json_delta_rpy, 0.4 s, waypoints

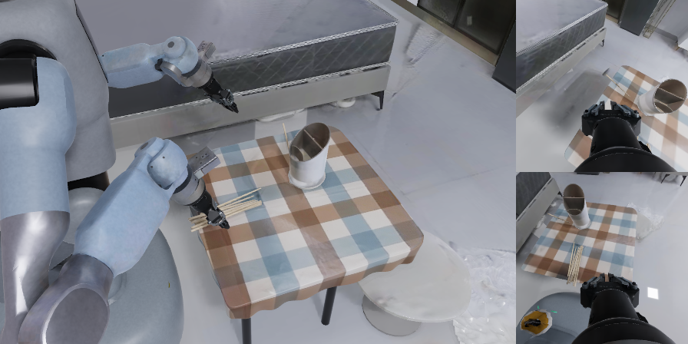R 303 -170 158, 42 12 -90, 20 -98 -3, 12. L 473 271 170, 54 14 -83, 48 -86 17, 19. Camera 121 -862 977, 26 69 -67, 93 -36 0

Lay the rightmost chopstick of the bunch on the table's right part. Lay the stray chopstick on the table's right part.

{"right": {"position": {"x": 8.4, "y": 89.8, "z": -57.4}, "rotation": {"roll": -3.9, "pitch": 15.2, "yaw": -3.1}}, "left": {"position": {"x": 102.9, "y": -31.1, "z": -61.0}, "rotation": {"roll": -4.2, "pitch": 13.9, "yaw": 23.3}, "grip": 0.17}}
